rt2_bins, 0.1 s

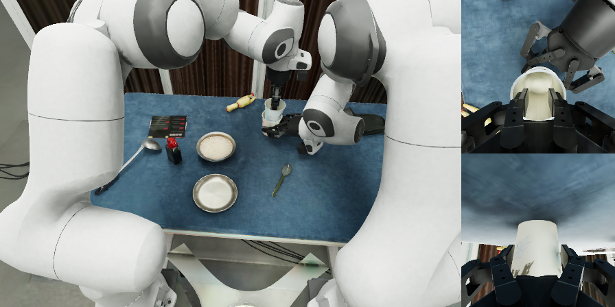R 583 -86 39, 56 66 -50, -76 64 1, 59. L 590 -87 131, -1 0 -100, -100 7 1, 27. Camera -149 17 746, 64 4 -77, 6 -100 0

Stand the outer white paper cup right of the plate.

0 128 128 128 128 128 128 78 128 128 133 128 128 128 172
